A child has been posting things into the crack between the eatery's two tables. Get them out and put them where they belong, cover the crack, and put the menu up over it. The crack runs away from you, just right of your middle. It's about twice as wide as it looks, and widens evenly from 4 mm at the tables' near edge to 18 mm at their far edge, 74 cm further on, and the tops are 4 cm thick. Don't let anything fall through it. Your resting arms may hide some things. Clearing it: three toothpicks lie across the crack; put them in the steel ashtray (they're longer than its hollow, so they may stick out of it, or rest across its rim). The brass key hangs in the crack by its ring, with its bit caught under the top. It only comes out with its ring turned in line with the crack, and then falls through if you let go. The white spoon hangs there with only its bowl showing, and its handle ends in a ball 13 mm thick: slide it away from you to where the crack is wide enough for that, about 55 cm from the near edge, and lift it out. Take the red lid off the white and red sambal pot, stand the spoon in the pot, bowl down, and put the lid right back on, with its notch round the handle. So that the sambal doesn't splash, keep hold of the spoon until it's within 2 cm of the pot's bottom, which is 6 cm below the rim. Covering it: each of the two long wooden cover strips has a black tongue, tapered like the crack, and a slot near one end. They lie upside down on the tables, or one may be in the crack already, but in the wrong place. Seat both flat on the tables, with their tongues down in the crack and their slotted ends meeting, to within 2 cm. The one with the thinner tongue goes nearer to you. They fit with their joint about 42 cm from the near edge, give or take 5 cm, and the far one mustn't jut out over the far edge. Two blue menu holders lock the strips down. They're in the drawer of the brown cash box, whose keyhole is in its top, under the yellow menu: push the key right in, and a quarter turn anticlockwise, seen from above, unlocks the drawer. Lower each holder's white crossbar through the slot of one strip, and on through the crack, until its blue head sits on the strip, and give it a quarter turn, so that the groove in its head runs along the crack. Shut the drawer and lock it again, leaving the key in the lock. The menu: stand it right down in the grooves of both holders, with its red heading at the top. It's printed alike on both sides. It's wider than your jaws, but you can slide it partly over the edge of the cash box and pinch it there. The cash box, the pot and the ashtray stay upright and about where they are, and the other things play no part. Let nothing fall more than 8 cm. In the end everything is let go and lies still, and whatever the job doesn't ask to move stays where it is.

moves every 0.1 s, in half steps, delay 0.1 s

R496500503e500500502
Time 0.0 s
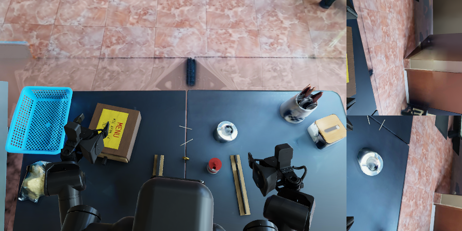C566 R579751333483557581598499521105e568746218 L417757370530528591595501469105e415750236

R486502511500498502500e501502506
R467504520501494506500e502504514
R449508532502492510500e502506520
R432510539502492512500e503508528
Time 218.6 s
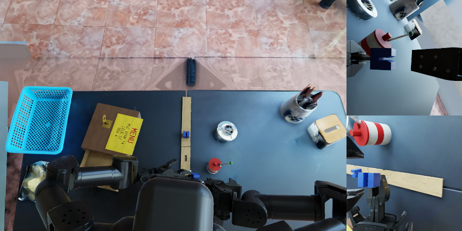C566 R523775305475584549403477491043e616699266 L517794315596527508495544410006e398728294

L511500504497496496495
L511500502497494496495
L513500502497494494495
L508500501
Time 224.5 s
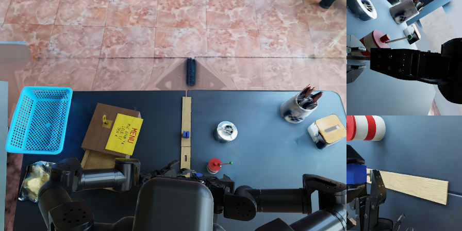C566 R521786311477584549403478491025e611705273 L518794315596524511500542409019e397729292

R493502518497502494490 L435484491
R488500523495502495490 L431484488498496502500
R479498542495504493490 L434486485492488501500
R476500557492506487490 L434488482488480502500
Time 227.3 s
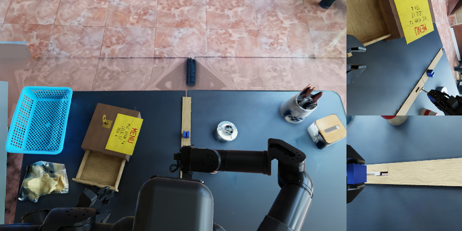C566 R510793336502595532400500505025e586708299 L429780296545563564580504440019e360675250

L440526482484474503500
L448526485489480504500
L451534487489480506500
L448546485487476504500
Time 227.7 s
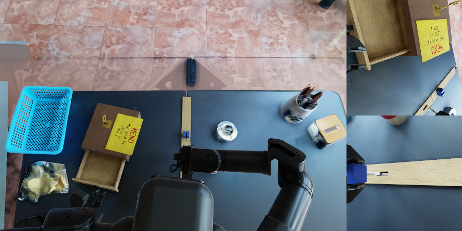C566 R510793336502595532400500505025e586708299 L419784294533569564589501454019e360673247

L454548484487478504500
L454548484487480504500
L454546484487480504500
L459542485489482504500
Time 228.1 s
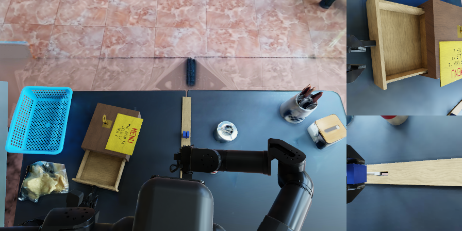C566 R510793336502595532400500505025e586708299 L410794291521576562595500469019e360677249

L472530489492488503500
L485528495496494503500
L493530497
L495528497
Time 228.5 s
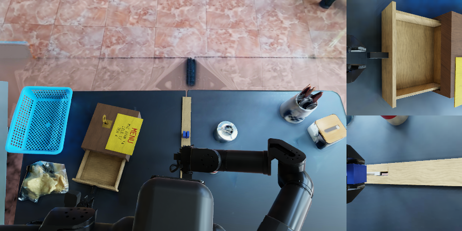C566 R510793336502595532400500505025e586708299 L406800290516578560597500474019e360681251

L493522495498498500500
L493518495
L495516497
L495514497
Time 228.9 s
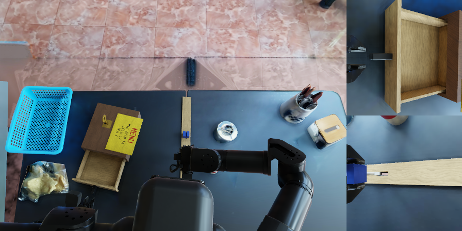C566 R510793336502595532400500505025e586708299 L406803290516578560597500475019e360684253

L497514496
L497514494
L495512495
L495508497
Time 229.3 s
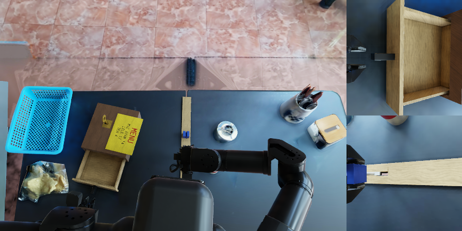C566 R510793336502595532400500505025e586708299 L405805290516578560597500475019e360686254

L497504496
L500502498
hold
L500502498
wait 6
R500500500
R500502498
R500506498
R500510498500498502490
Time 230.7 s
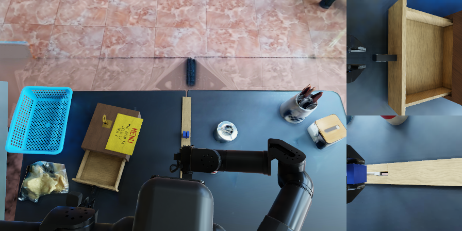C566 R510793335501595532400500505025e586708299 L405806290515579560597500475019e360687254

R502510498
R504510497
R504512499
R504512501
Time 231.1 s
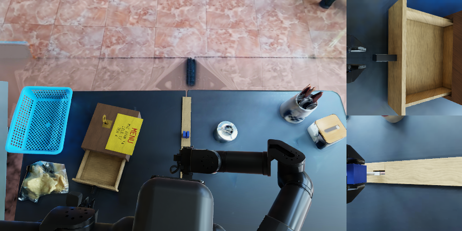C566 R510795335500595532400499504025e586709299 L405806290515579560597500475019e360687254

R502510498
R501508496
R499508496
R499508496
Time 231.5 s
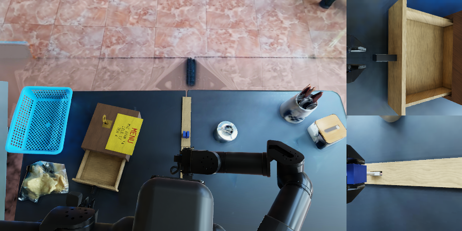C566 R510797334500595532400499504025e586710298 L405806290515579560597500475019e360687254

R500510498
R502510500
R502508502
R500508502
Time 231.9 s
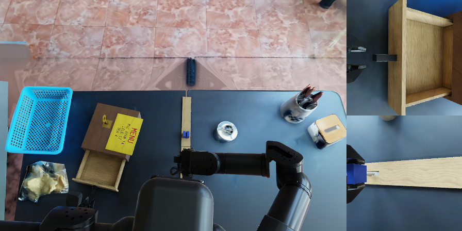C566 R510798334500595532400499504025e585711298 L405806290515579560597500475019e360687254

R500510500
R500512500
R502510500
R502508500
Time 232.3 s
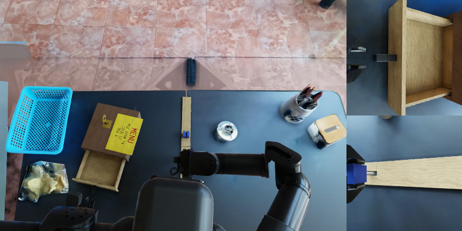C566 R510800334500595532400499504025e585712298 L405806290515579560597500475019e360687254

R500510500
R500512502
R500510500
R502508502498500500490
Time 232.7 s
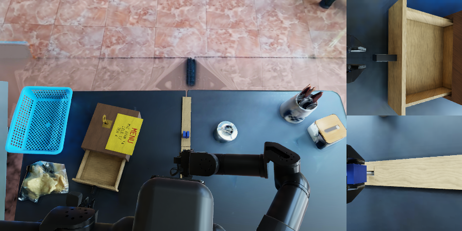C566 R510802334500595532400499504025e584712298 L405806290515579560597500475019e360687254

R500510502496500501490
R503510504496500499490
R501506504
R499504506494500501490
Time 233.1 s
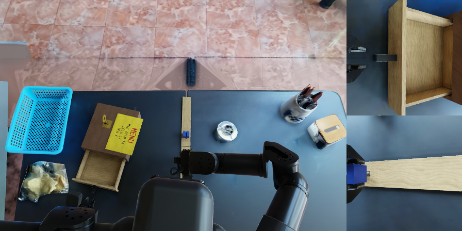C566 R510804334501596529400499504025e583712298 L405806290515579560597500475019e360687254

R499506508490500502490
R502504514492502501490
R502504514492502499490
R500504512490500500490
